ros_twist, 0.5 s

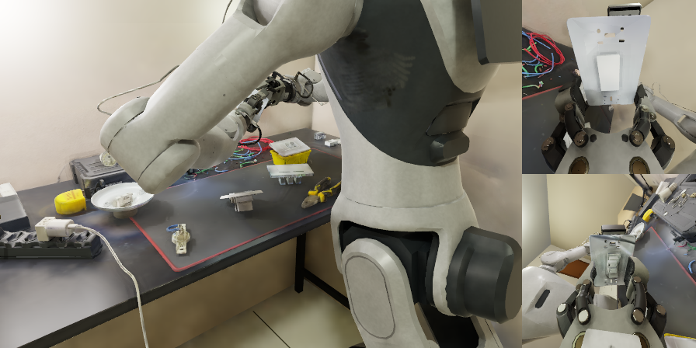R 441 12 227, -9 100 3, 50 7 -86, 53. L 406 10 203, 50 -86 9, -45 -17 87, 86. Camera -419 628 420, 74 -56 -38, -61 -80 0

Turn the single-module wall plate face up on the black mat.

right_twist: {linear: {x: 0.009, y: -0.026, z: -0.001}, angular: {x: 0.00, y: 0.00, z: 0.00}}
right_gripper: {position: 0.053}
left_twist: {linear: {x: -0.011, y: 0.031, z: 0.003}, angular: {x: 0.01, y: -0.01, z: 0.00}}
left_gripper: {position: 0.060}
